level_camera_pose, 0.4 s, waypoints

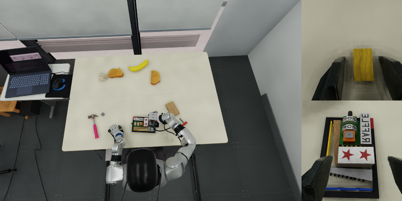R -13 1024 232, -77 64 3, 5 1 100, 72. L -255 1093 193, -39 65 66, 86 0 51, 43. Camera 1104, 0 94 35, 100 0 0
R497756308423564503505501600072 L436773298461565566586500551043

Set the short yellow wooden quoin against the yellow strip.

R497756308423563503505502600072 L436773298461564566586500551010
